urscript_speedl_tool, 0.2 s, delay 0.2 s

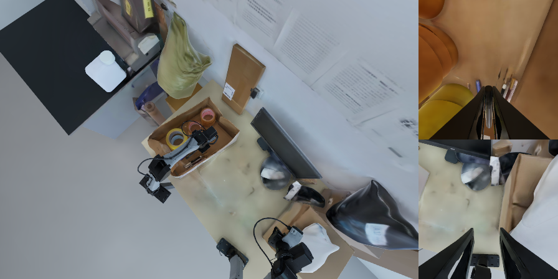R 327 933 -242, 25 89 39, 81 4 -59, 43. L -56 1152 207, -3 100 4, 65 5 -76, 14. Camera 1235, 0 98 21, 100 0 0

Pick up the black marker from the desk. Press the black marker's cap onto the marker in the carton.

speedl(in_tool([0.000, 0.000, 0.000, 0.00, -0.02, -0.01]), a=5) # right
rq_move(140) # right
speedl(in_tool([0.000, 0.004, 0.041, 0.01, -0.03, 0.01]), a=5) # left
rq_move(255) # left
